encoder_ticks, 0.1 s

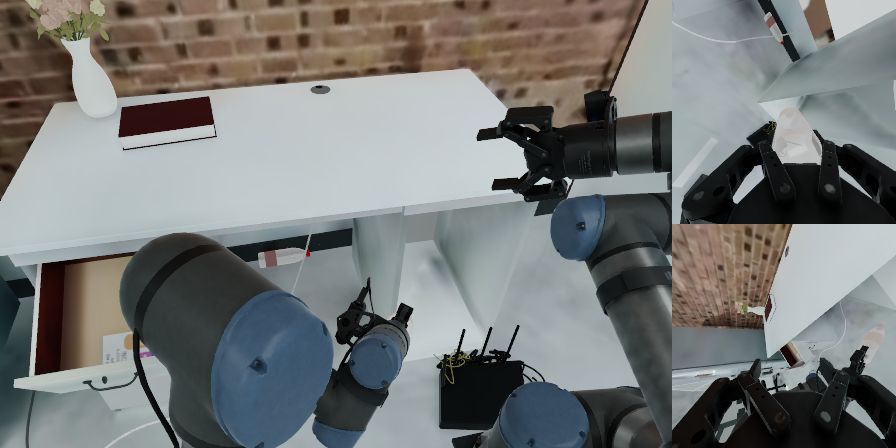R joints -97 -43 -123 -53 141 49, 269 -263 202, 57 71 -40, -15 -39 -91, 88. L joints -143 -110 -137 20 107 -94, 285 -165 -226, 62 -35 -70, 47 -54 70, 60. Camera -272 73 603, 73 -14 -66, -19 -98 0
941,1559,643,1444,3653,2607,88,425,800,490,2274,3260,980,60

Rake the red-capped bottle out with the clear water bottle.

941,1559,643,1444,3653,2607,88,427,788,490,2254,3261,976,21
